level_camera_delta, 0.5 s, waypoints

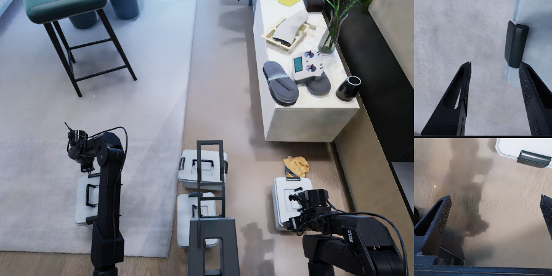R 317 949 229, -9 97 25, 99 5 16, 93. L -552 1056 523, -5 97 22, 17 22 -96, 44. Camera 1291, -1 85 53, 100 2 0

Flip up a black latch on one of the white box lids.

R500501498 L493518503501499500499
